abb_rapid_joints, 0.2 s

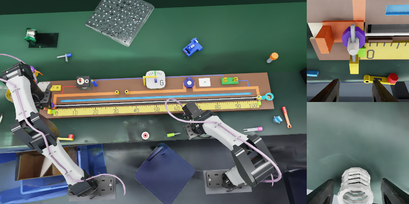R joints 30 98 50 -43 0 12, 224 -180 18, -3 -1 -100, 31 -95 0, 50. L joints 26 138 127 -94 -7 27, 357 507 102, -28 0 -96, -2 -100 1, 33. Camera 81 24 1084, 27 -1 -96, -5 -100 0
T_ROB_R: MoveAbsJ [29.7,98.5,49.6,-42.7,-0.2,11.8], vmax, fine, tool0;
T_ROB_R: g_MoveTo 50.3;
T_ROB_L: MoveAbsJ [26.0,138.0,127.4,-94.0,-6.9,26.6], vmax, fine, tool0;
T_ROB_L: g_MoveTo 33.1;

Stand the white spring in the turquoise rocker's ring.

T_ROB_R: MoveAbsJ [29.7,98.5,49.6,-42.6,-0.2,11.9], vmax, fine, tool0;
T_ROB_R: g_MoveTo 50.7;
